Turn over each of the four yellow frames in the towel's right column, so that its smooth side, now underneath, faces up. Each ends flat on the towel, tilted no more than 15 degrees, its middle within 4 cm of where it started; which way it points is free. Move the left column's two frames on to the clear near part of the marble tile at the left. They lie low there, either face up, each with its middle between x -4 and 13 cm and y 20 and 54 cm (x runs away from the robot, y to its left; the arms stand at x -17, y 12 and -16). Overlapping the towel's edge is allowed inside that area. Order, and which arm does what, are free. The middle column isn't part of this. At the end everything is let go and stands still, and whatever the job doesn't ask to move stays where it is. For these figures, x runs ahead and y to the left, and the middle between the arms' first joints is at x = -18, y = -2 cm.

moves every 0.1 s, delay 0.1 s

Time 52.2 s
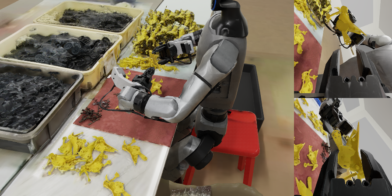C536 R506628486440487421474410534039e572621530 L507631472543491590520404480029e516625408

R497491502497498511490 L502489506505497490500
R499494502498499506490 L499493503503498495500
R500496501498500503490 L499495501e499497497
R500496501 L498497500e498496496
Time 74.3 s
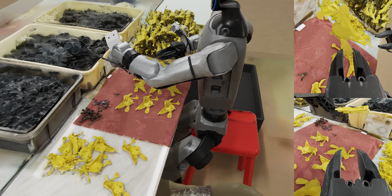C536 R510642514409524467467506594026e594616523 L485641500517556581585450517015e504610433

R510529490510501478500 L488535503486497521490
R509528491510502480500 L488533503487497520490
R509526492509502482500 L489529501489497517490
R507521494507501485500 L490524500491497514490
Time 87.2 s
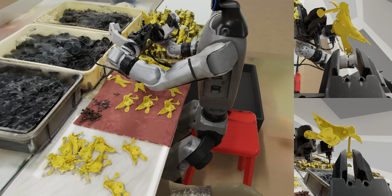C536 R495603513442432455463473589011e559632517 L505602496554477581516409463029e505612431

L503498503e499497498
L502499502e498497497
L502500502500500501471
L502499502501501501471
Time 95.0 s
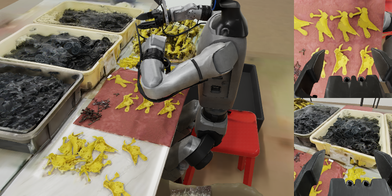C536 R488614536402519496496499600083e578606537 L508643478511584554598501478083e504607415

hold
hold
hold
hold
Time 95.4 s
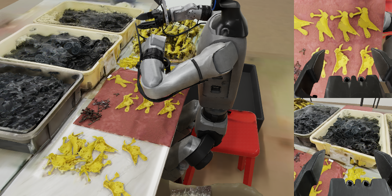C536 R488614536402519496496499600083e578606537 L508643478511584554598501478083e504607415

hold
hold
hold
hold
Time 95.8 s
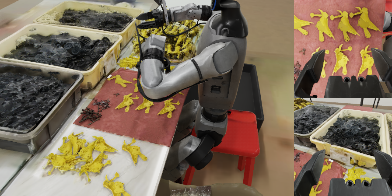C536 R488614536402519496496499600083e578606537 L508643478511584554598501478083e504607415

hold
hold
hold
hold
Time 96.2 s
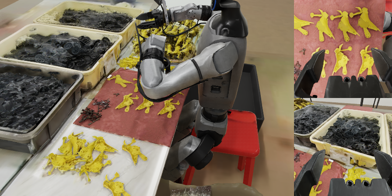C536 R488614536402519496496499600083e578606537 L508643478511584554598501478083e504607415

done
